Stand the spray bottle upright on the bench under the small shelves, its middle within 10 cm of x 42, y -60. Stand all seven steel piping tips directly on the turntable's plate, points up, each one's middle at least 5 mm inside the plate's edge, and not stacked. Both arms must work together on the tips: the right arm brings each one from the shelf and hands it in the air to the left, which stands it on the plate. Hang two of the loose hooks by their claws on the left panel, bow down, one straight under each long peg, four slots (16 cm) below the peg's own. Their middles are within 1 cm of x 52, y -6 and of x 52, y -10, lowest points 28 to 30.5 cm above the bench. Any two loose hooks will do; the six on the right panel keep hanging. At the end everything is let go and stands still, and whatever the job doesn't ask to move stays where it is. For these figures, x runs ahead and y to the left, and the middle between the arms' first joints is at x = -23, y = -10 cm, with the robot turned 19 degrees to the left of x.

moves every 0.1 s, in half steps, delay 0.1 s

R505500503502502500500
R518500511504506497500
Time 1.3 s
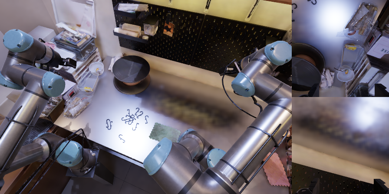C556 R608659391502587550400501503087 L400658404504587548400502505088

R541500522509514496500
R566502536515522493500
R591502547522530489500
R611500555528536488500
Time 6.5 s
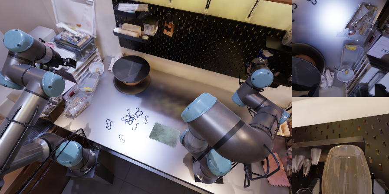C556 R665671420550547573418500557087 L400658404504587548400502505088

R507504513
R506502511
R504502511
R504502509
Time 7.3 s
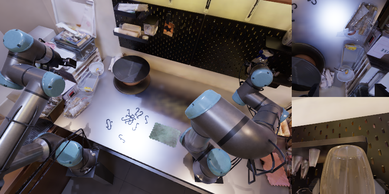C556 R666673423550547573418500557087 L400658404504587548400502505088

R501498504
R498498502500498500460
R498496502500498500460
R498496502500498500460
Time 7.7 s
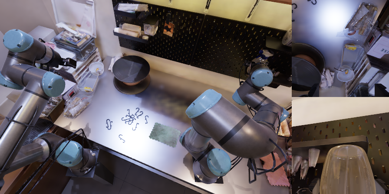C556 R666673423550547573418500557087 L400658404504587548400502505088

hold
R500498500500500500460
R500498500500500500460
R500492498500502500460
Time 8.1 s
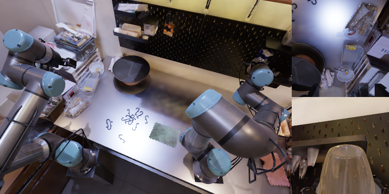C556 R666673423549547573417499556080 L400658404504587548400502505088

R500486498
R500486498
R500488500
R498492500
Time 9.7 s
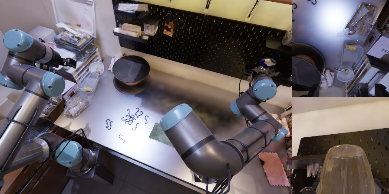C556 R658672401549548573417500556080 L400658404504587548400502505088

R407592392
R420596418502500500490
R437590441504502499490
R456572462
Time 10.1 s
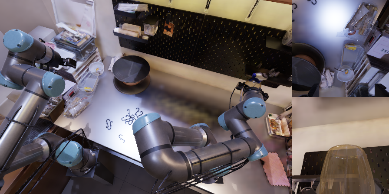C556 R646681387549548573417500556080 L400658404504587548400502505088

R473550477
R485532489
R493518493
R497510496
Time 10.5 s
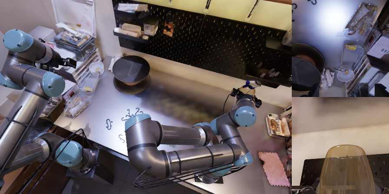C556 R642688383550547573418500557080 L400658404504587548400502505088

R500506498
hold
hold
R502502502
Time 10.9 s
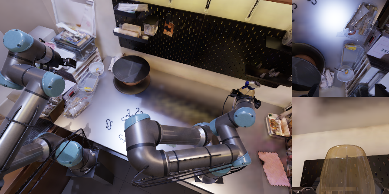C556 R642689383550547573418500557080 L400658404504587548400502505088

R509504504500498500490
R518508509498496500490
R529514513498492500490
R538522519498490500490
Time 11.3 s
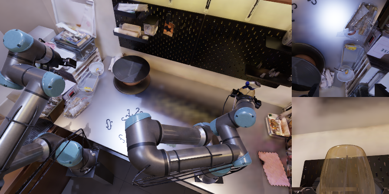C556 R643689383550547573417500556080 L400658404504587548400502505088

R550530525498486500490
R561540529496484501490
R567552531496482503490
R572564535496480503490
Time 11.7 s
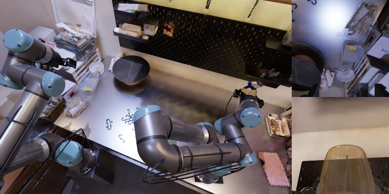C556 R648692386546548575414500552080 L400658404504587548400502505088

R575574536498480500490
R575588538498478500490
R571600537498478500490
R565614538498476500490
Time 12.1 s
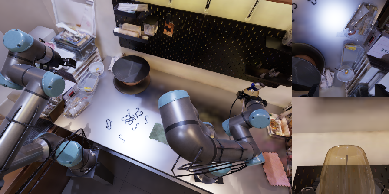C556 R657701390539549578410500544080 L400658404504587548400502505088

R556624536500476500490
R545632534500476500490
R533636532502476500490
R522638528502478500490
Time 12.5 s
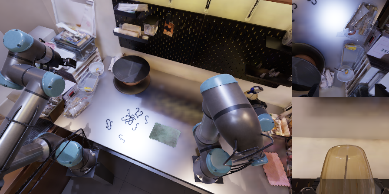C556 R664715394531549581406501535080 L400658404504587548400502505088

R509636527502478500490
R500632522502480500490
R492624520502482502490
R485614517504484501490
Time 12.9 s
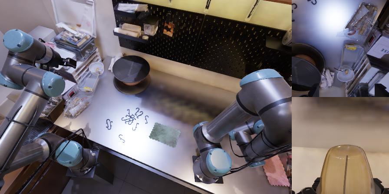C556 R666731398523549584404500527080 L400658404504587548400502505088

R478600515504484501490
R478586511504486499490
R479568508502490500490
R485550505502492500490
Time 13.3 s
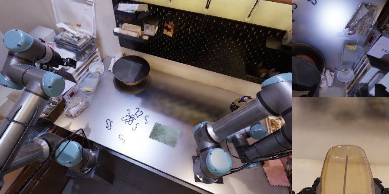C556 R664744399518547586402500520080 L400658404504587548400502505088

R491532504
R495520503
R498510500
R498506500
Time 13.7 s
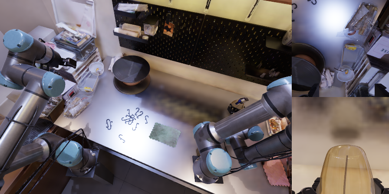C556 R662748400516547587402500518080 L400658404504587548400502505088

hold
hold
R500504500 L500500500500500500460
R500506500 L500500500500500500460
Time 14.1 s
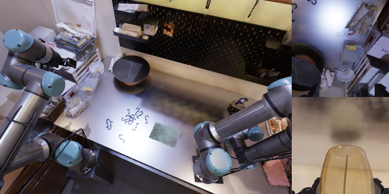C556 R662749400515547587402500518080 L400658404504587548400502505088

R500506500 L500500500500500500460
R500506502
R502506502 L500500500500500500460
R502508502 L500500500500500500470
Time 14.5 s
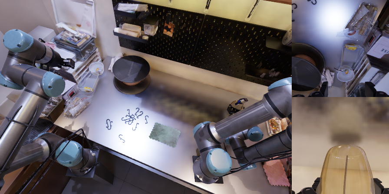C556 R662749400515547587402500517080 L400658404504587548400502505055

R500508500 L500500500500500500485
R500508500 L500500500500500500485
R500506500 L500500500500500500491
R500506500
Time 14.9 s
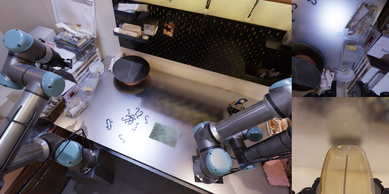C556 R662750400515547587402500518080 L400658404504587548400502505033

R500506500
R500506500
R500506500
R500506500
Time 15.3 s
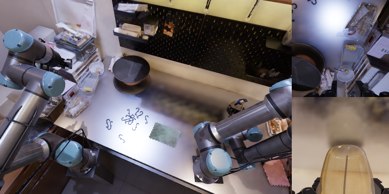C556 R662751400515547587402500517080 L400658404504587548400502505033

R500508500
R502506502
R502506502
R502508500
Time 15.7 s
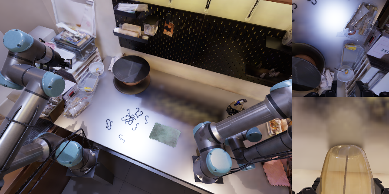C556 R662752400515547587402500517080 L400658404504587548400502505033

R500500500
hold
R500498500
R500496500
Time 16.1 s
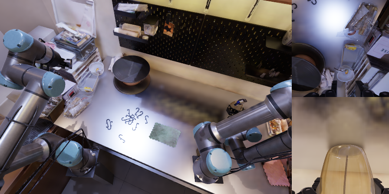C556 R662752400515546587401500517080 L400658404504587548400502505033

R500494500
R500492500
R500492502
R500492502502500500514
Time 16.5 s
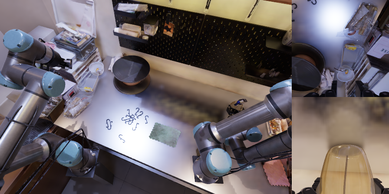C556 R662752400515547587402499517080 L400658404504587548400502505033

R500494502502500500507
R500494502502500498507
R500496500500500498507
R500498500500500500505
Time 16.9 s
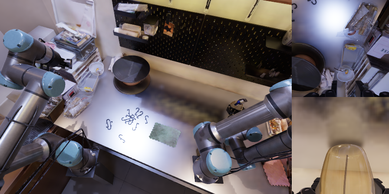C556 R662751400515546587402500517084 L400658404504587548400502505033

hold
hold
hold
R495484476496498501500
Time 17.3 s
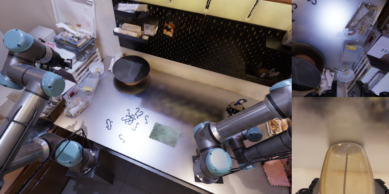C556 R662751400515546587402500517087 L400658404504587548400502505033

R493468453494496499500
R488454431492494500500
R486444417490492500500
R483430416490492502500
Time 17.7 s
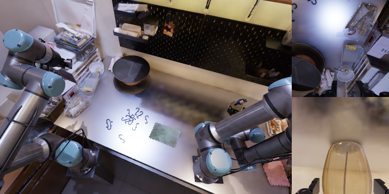C556 R662748396514548586401500516087 L400658404504587548400502505033

R482418418488494502500
R484388438488500502500
R487358456486506503500
R490334471486512503500
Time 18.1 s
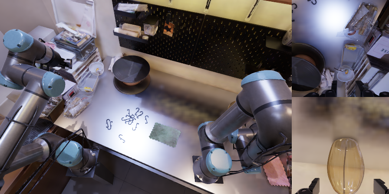C556 R660738387512552584401500514087 L400658404504587548400502505033

R493320483486514503500
R494358491490512502495
R498356498492514502495
R504352501492516502495
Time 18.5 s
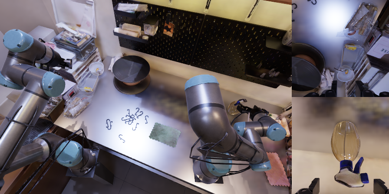C556 R660719384515557581402500519087 L400658404504587548400502505033

R516340507496520501485
R525328511498522498490
R536322519502526498474
R532362516504522497475
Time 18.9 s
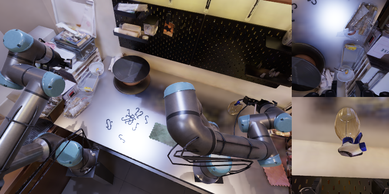C556 R662701384521559578403500526077 L400658404504587548400502505033

R538362519505524497484
R543360522507526496468
R552346526509528496483
R557334529511530496468
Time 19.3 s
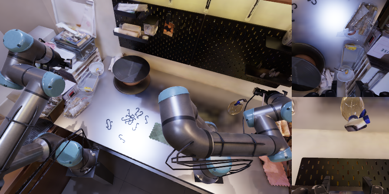C556 R666684387530557576407500536056 L400658404504587548400502505033

R561330531511532496468
R550368525510524498483
R534410518508518498484
R520448510504510499500
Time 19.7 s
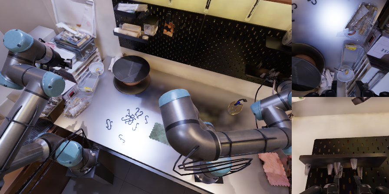C556 R672665390540554574412500547025 L400658404504587548400502505033

R511474506
R507488503
R505496503
R504498501
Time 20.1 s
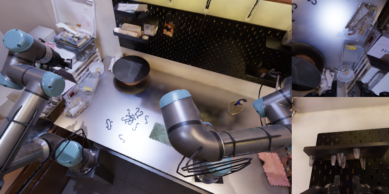C556 R674660391542553574413500550024 L400658404504587548400502505033

hold
hold
hold
hold
